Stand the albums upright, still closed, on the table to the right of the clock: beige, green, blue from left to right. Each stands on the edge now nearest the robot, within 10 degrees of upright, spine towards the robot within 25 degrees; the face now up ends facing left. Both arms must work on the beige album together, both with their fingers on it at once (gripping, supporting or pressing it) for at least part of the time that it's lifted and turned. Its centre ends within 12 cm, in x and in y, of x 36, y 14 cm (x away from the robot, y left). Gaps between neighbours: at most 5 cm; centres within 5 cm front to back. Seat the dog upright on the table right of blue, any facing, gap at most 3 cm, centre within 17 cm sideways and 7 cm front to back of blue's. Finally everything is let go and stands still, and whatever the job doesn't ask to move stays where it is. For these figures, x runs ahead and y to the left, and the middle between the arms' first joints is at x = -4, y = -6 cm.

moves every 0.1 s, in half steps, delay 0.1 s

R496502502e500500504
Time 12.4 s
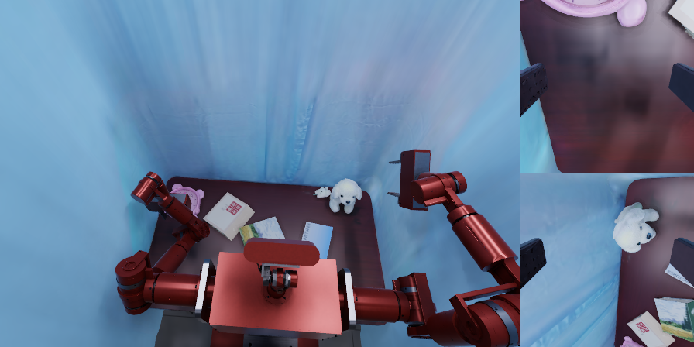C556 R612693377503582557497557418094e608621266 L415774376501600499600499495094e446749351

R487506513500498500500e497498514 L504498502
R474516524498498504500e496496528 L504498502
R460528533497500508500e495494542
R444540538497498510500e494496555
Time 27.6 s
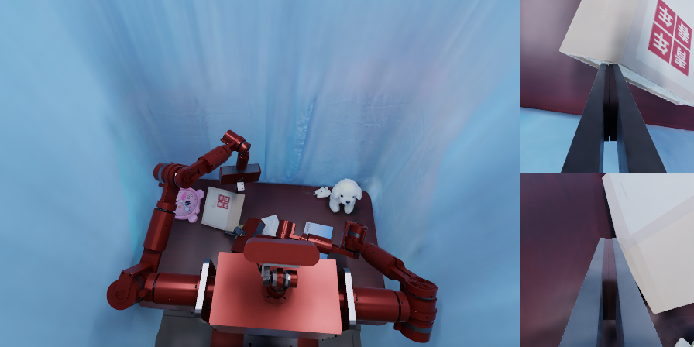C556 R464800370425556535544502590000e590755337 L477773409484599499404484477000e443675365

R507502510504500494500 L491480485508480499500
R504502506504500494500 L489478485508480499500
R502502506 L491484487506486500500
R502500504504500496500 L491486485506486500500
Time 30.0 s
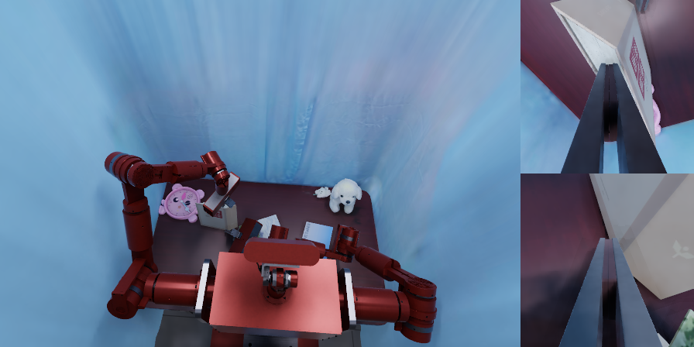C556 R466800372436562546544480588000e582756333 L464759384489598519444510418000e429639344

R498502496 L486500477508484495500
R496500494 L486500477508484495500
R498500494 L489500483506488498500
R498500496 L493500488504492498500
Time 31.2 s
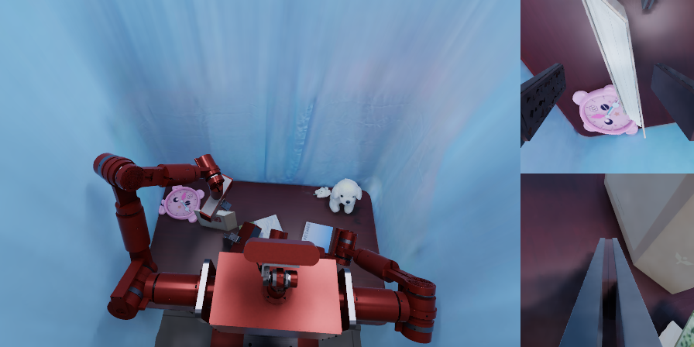C556 R464796365436562546544480588000e581757331 L460756378489598519456512411069e424636340

R506486496 L500498500494500500500
R506484496 L500498500494500500500
R506484496 L500498502494500500500
R506486496 L502498500494500498500
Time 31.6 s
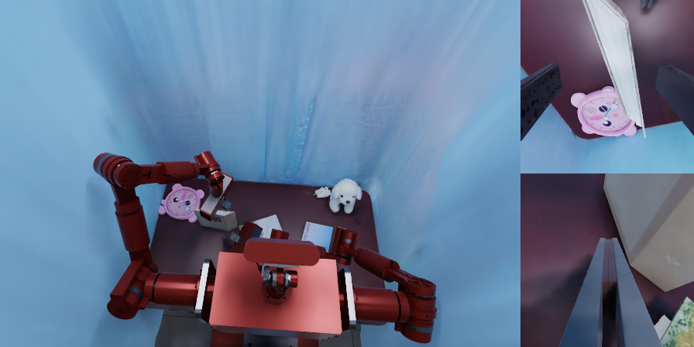C556 R466793364437562546544479588000e581757331 L460756378489598515456509411073e422637342

R506488496
R506490498 L500498500496500500500
R502494498
R502494498
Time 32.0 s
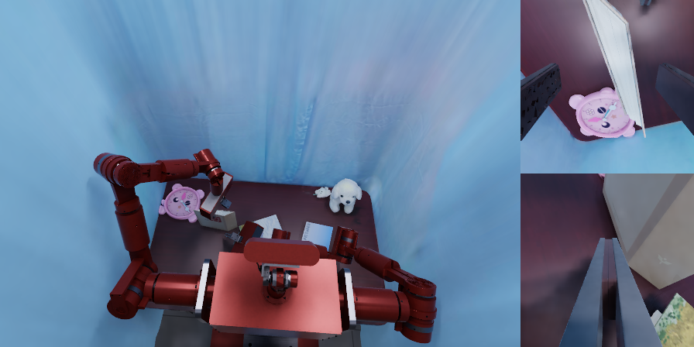C556 R467791364437562546544479588000e582756332 L460756379489599513456507410073e421639344

R504492498 L500498500496500500500e487510513
R504492498 Le487512515
R502492498 L500500502496500498500
R502494498
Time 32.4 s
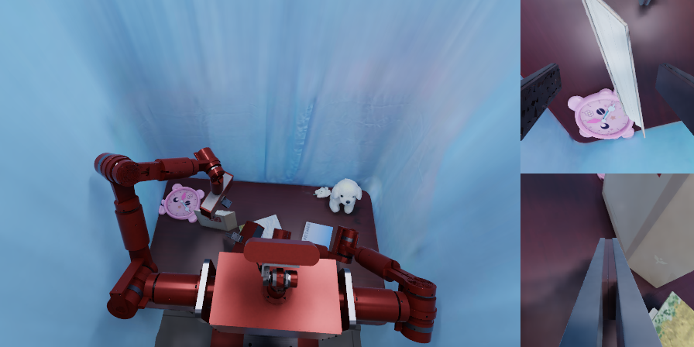C556 R467789363437562546544479588000e582756332 L460756378489599511456505410073e420640345

R502494498 L500498500496500500500
R502494498
R502494498
R502496498
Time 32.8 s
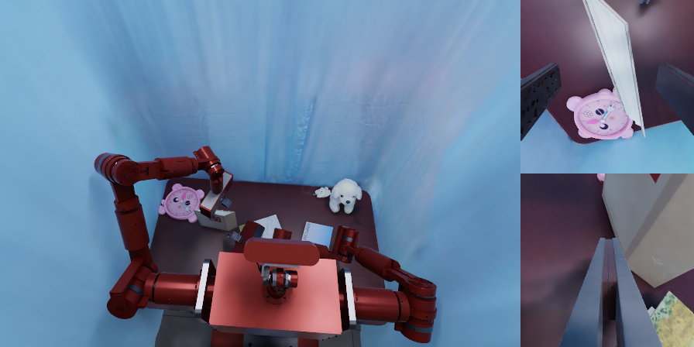C556 R468788363437562546544479588000e582756333 L460756378489599509456504410073e419641346

R502496498 L500498500496500500500
R502496498 L502498500
R502496500
R502494500
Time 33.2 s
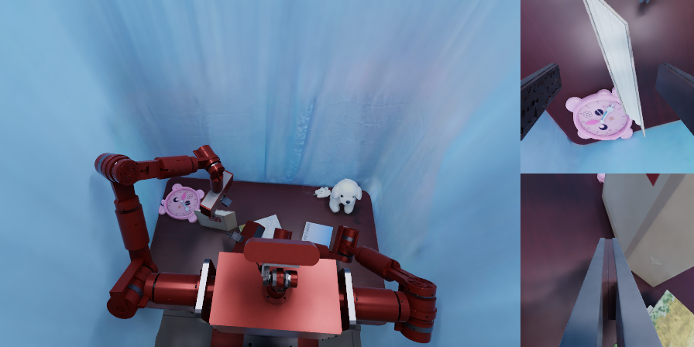C556 R468787363437562546544479588000e582756333 L460755379489599508456502410073e419641347

R502494498 L500498502498500500500
R502496498
R502496498 L500500500496500500500
R502496498
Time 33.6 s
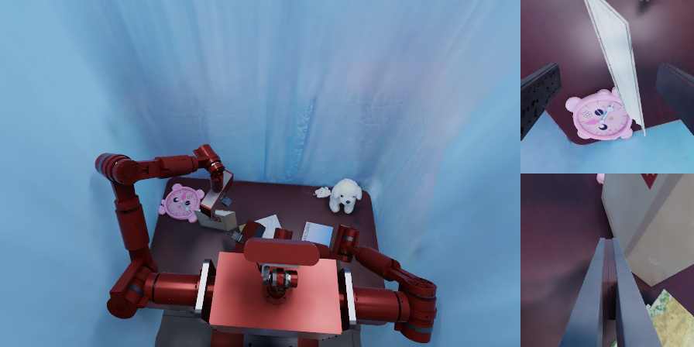C556 R468786363437562546544479588000e582756333 L460755379489599507456501410073e419641347

hold
hold
hold
hold
hold
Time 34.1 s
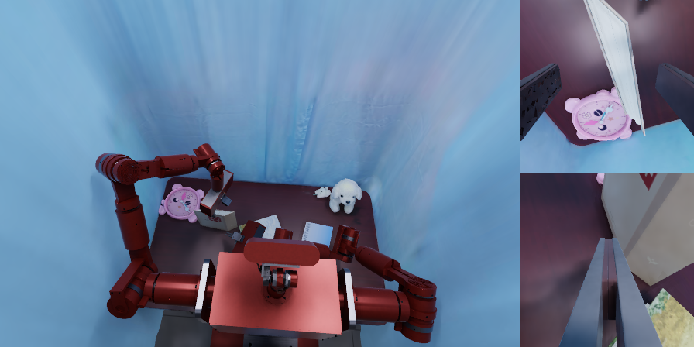C556 R469786363437562546544479588000e583756333 L460755379489599506456501410073e419642348

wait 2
R506508506498498500500 L500510496502494498500
R511518513496498500500 L497518492502486498500
R511520517496498500500 L495520492502484500500
R511520513496496500500 L498522494502484500500
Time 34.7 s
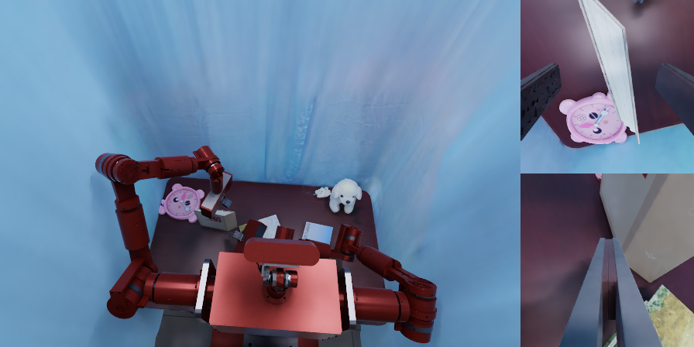C556 R470788364436563544543481588000e585756334 L460758377490599506462501408073e419642348

R511522515494496500500 L498522496502484498500
R511522515494498500500 L498522496502484498500
R509518517496498502500 L500524498502482498500
R507518520496496502500 L500528498502482498500
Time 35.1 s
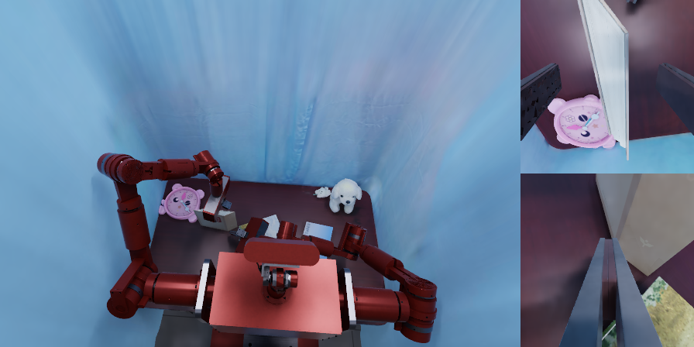C556 R472792367435564540541485590000e589756336 L460762377490599506473504404073e421642348

R507520520494496500500 L500528498502482500500
R501510520496496500500 L500524500502484500500
R493500520496496502500 L500520500502486500500
R495498512 L500510500500492500460
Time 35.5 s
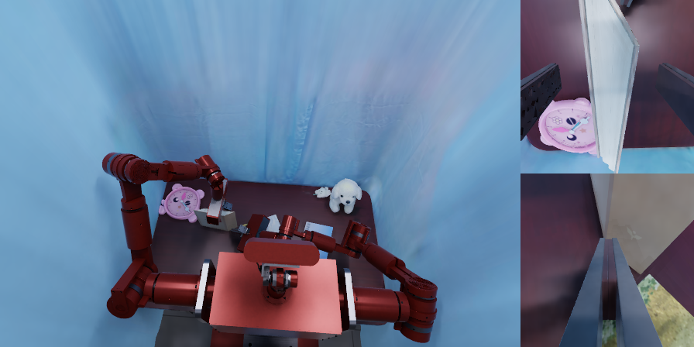C556 R472795371433565536538489592000e591755337 L460767377490599507486505401073e424644349

L500502500500500500460e492506507
L500500500500500500460
L500502500500500500471
L500500500500500500482
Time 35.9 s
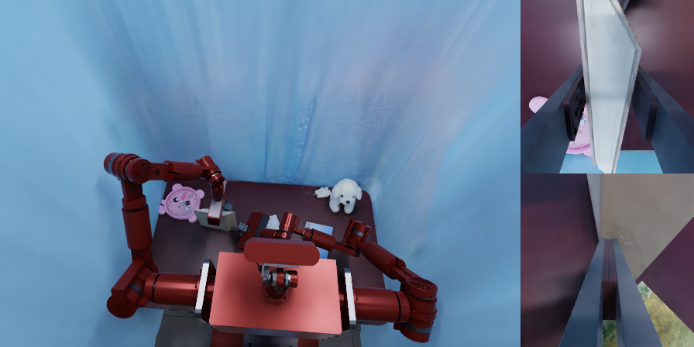C556 R472795372432564535538490592000e591754338 L460769376490599506488505401026e424644350

L500500500500500500486
L500500500500500500486
L500500500500500500486
R496492506500502498500 L500490500
R493480513 L500480500500502500490
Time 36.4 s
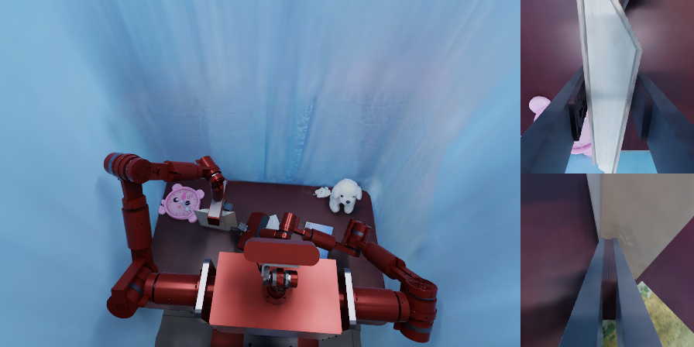C556 R472795373433565536538489592000e591754338 L460768376490599506488505401024e424644350

R491478513500502500500 L500480500
R494478504500506502500 L500476500500506498490
R498474498500508502500 L500474500500508500490
R500482498500506500500 L502480500500506500490
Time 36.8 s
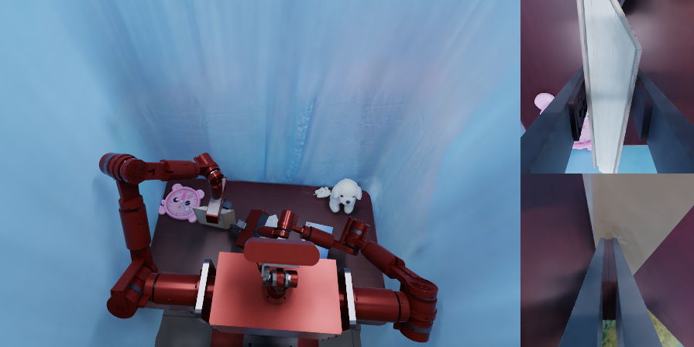C556 R471791374434565537541489591000e589752339 L459764377490599507486505401024e422643349

R500486498500510500500 L502486500500510500490
R498486494500516500500 L500484500500516500490
R497490492502520500500 L500490500500520500490
R497496492502522500500 L500498498500524500490
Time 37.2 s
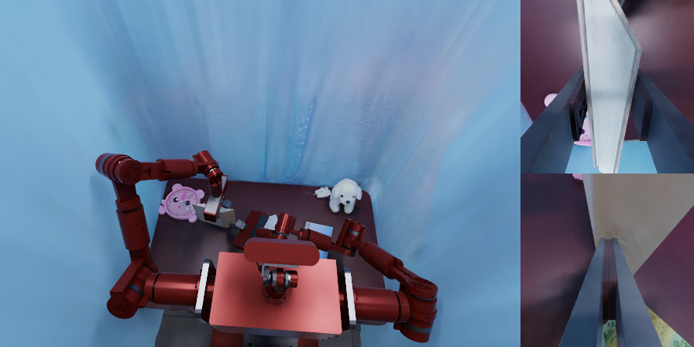C556 R471787373438565544549489586000e585752338 L460761377491599508477505403024e420642347

R501492486500512500500e483500493 L500494498500514500490
R505486480e498494504 L500486500
R509484479 L500484500e486500499
R509484479 L500484500e486500501
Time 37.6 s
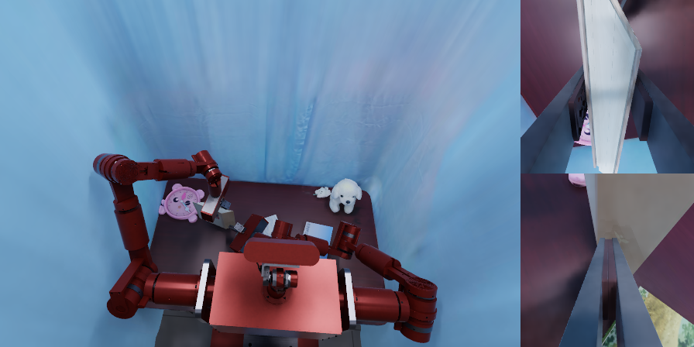C556 R471785370441565548555489583000e582753335 L460759376491599508469505405024e418641347

R509484479 L500484500
R509484479 L500484500
R507486481 L500484500
R503492490 L500492502
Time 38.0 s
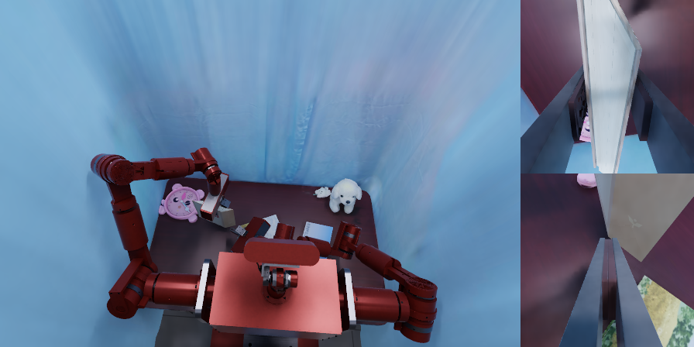C556 R473782365441565548555489583000e582753336 L459756376491599508469505405024e416641347

hold
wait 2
Le498502500
L502500502498504500490e498502502
L502502504498510498490e500502502
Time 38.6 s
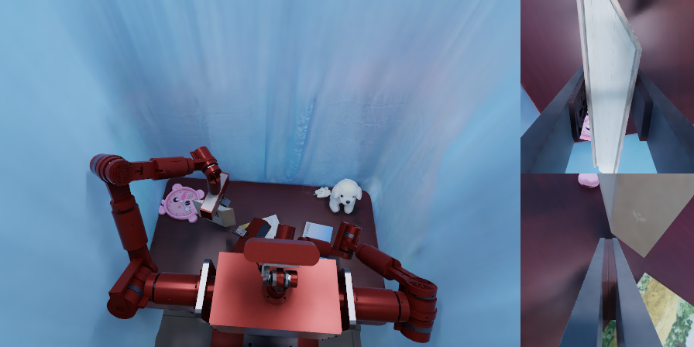C556 R473781365441565548555489583000e582753336 L460755377491599508468505405024e415641346

L501504508498514498490e500502502
L503504510498518500490e500504504
L503506512496520500490e502506506
L503506514496524498490e502506506
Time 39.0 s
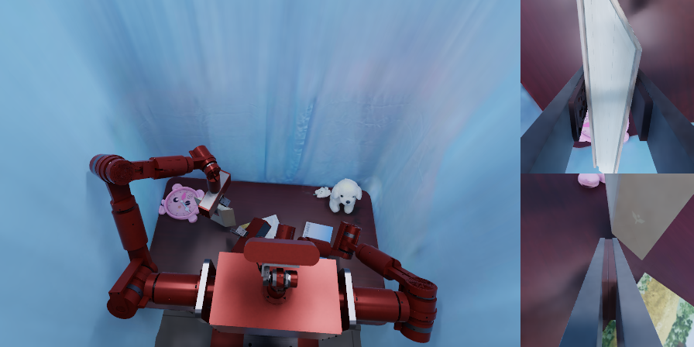C556 R473781365441565548555489583000e582753336 L460755378493599507458504410024e415641347

L503508518496528498490e500506506
L503508520498530498490e503506508
L503508522498530498490e501506508
L501508522498534498490e503508508
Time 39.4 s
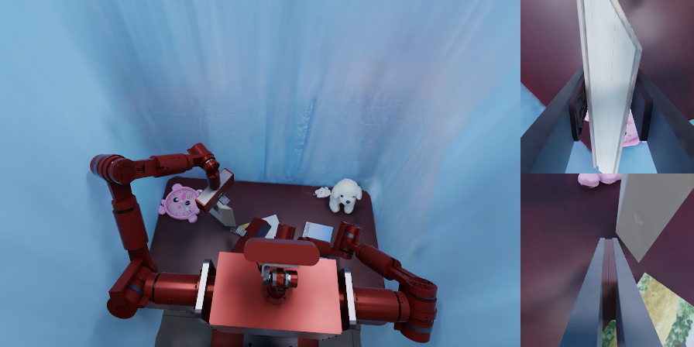C556 R473781365441565548555489583000e582753336 L461757382495600507439502421024e416642348

L502508524498536498490e503508508
L502508526498536498490e503508510
L500510526498536498490e503510510
L498510526500536498490e503508510
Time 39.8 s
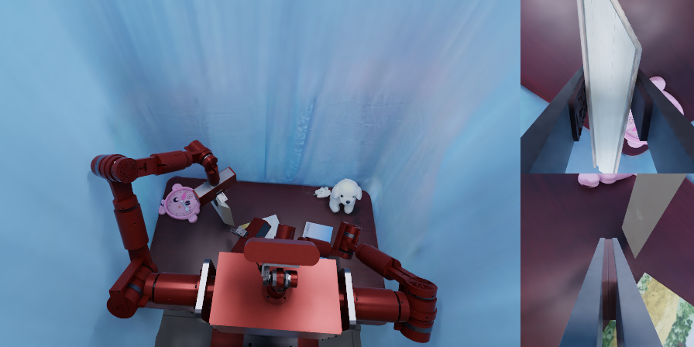C556 R473781365441565548555489583000e582753336 L461758387498600506420502440024e416644350

L498510528500536498490e503508508
L498510528500536498490e503510510
L498508528502536500490e503510510
L498508528502534500490e503508508
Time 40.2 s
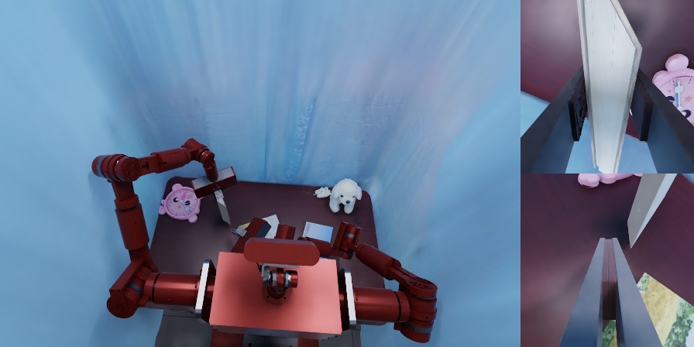C556 R473781365441565548555489583000e582753336 L460760393501600507407503464024e417645352

L496508526502532500490e503508508
L496508526502530500490e502508506
L496506524502530500490e502506506
L496506522502526500490e500506506
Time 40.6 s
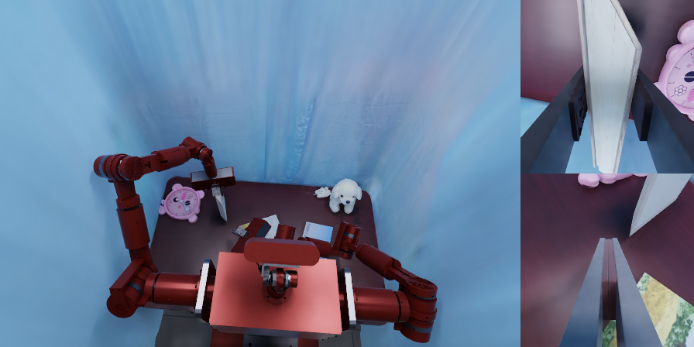C556 R473781365441565548555489583000e582753336 L459762399502600508401503487024e417647353

L495506518502522500490e500506506
L495504516502520500490e500504504
L497502512502516500490e500504504
L499502510502510500490e500504502
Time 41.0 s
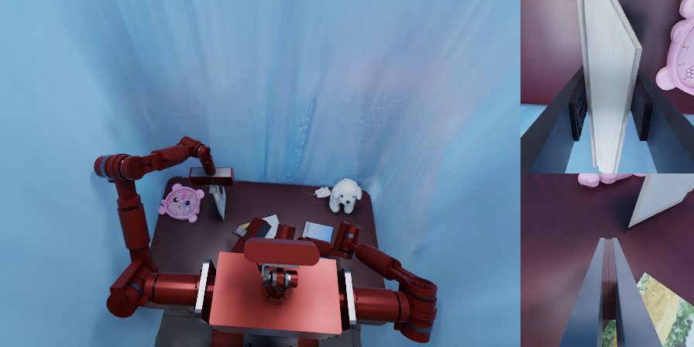C556 R473781365441565548555489583000e582753336 L458763402503600509400503503024e418648354

L498502506500506500490e502502502
Le502502502
hold
hold
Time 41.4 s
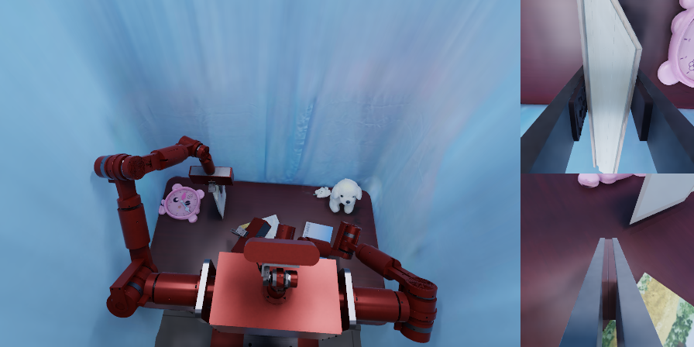C556 R473781365441565548555489583000e582753336 L457764403504600509400503507024e418649354

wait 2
L504510498
L506520498
L504520498
L500516498
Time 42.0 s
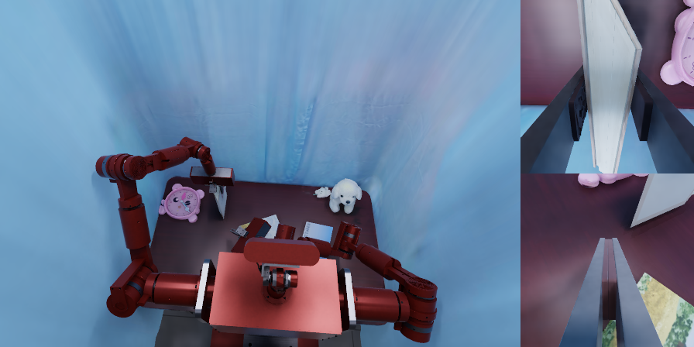C556 R473781365441565548555489583000e582753336 L458766403504599509400503507024e418649355

L500512500
L500510502
L500506500498500500519
L500502500498500500519
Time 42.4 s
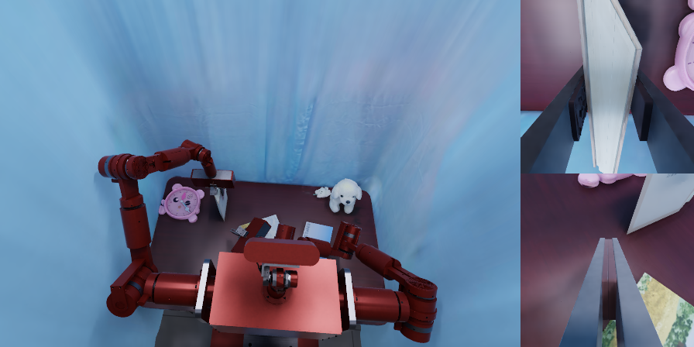C556 R473781365441565548555489583000e582753336 L459768403504600509400504507028e419651356

L500500500500500500510
hold
hold
hold
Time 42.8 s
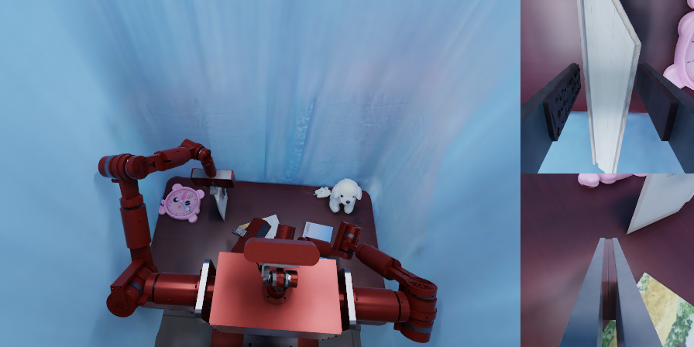C556 R473781365441565548555489583000e582753336 L458768403504600509400504507042e419651356

L500490500
L500476500
L500472500
L500472502
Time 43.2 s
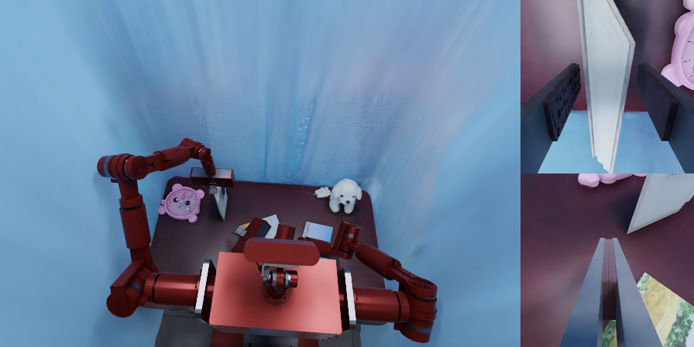C556 R473781365441565548555489583000e582753336 L458766403504600508400503507042e419650355

L500472502
L500472500
L500472500
L500472500
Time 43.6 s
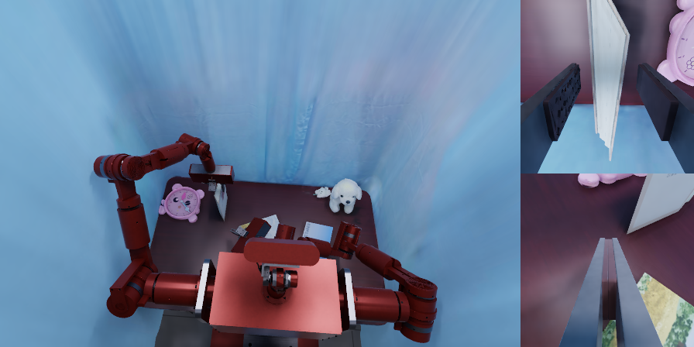C556 R473781365441565548555489583000e582753336 L458760403504600508400503507042e418647353

L506472500
L510474499
L512474499
L512476499
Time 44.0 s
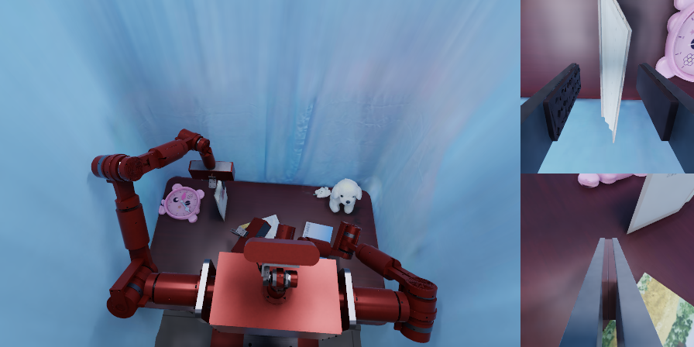C556 R473781365441565548555489583000e582753336 L459754403504600508400503507042e418645351

L516480499
L520482499
L522482499
L522482499
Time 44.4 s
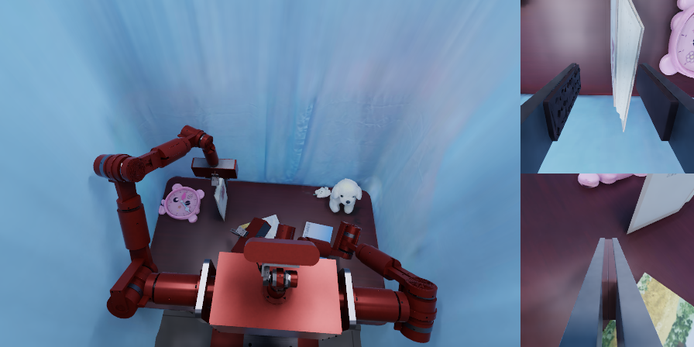C556 R473781365441565548555489583000e582753336 L463750403504600509400503507042e421644350

L518486499
L514488499
L506494500
hold
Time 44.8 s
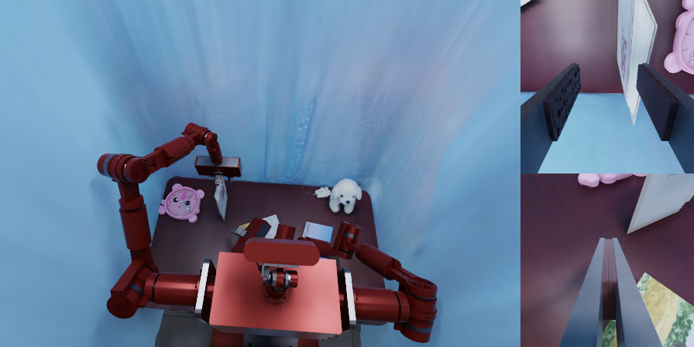C556 R473781365441565548555489583000e582753336 L466747403504600509400503507042e423643349

hold
hold
R508502503498504500500e502502498
R529508516488510497500e508506497
R558516528478520494500e514512495
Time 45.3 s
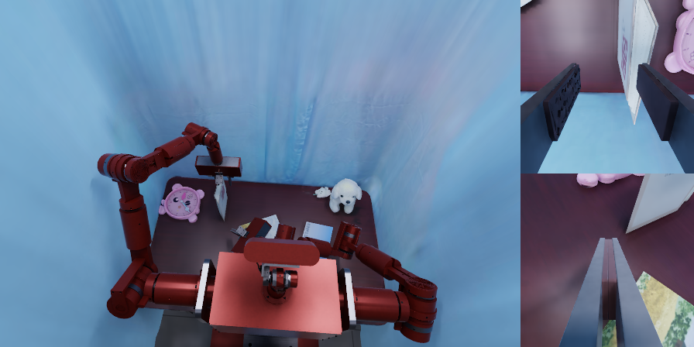C556 R475781365442566548557491582000e583753335 L466747403504600509400503507042e423643349

R587522534467528492500e522516493
R608526533459530493500e528520492
R624528526455532493500e534522492
R633528511451532491500e533522490
